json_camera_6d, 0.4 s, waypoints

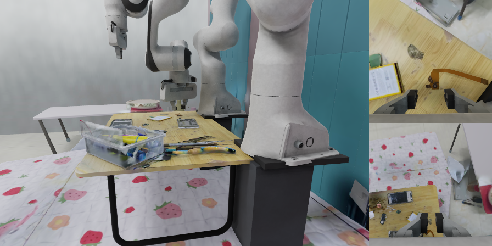R -289 -296 963, 1 97 23, -8 -23 97, 12. L -24 -71 995, 0 98 21, 70 -15 70, 42. Camera 198, 0 -97 -23
{"right": {"position": [-0.289, -0.296, 0.963], "rotation": [-0.997, 0.031, -0.073, -0.078, -0.228, 0.970], "gripper": 0.012}, "left": {"position": [-0.024, -0.071, 0.995], "rotation": [-0.713, -0.150, 0.685, 0.701, -0.153, 0.696], "gripper": 0.042}}

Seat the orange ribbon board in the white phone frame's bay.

{"right": {"position": [-0.289, -0.296, 0.962], "rotation": [-0.997, 0.025, -0.068, -0.072, -0.232, 0.970], "gripper": 0.015}, "left": {"position": [-0.028, -0.053, 1.012], "rotation": [-0.707, -0.160, 0.689, 0.707, -0.167, 0.687], "gripper": 0.042}}
